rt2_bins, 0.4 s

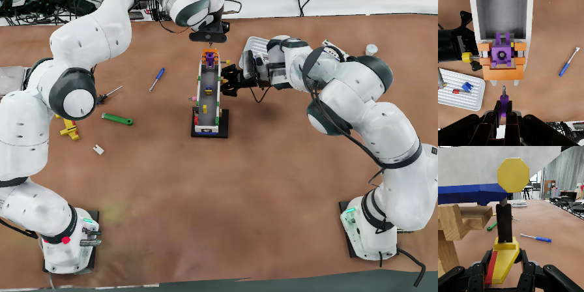R 523 3 133, 4 97 -23, 100 -5 -1, 48. L 604 8 297, 25 -2 -97, 8 100 0, 12. Camera -271 20 1221, 43 -2 -90, -4 -100 0

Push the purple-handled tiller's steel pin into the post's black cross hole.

0 128 128 128 128 128 128 231 128 128 128 128 128 128 255
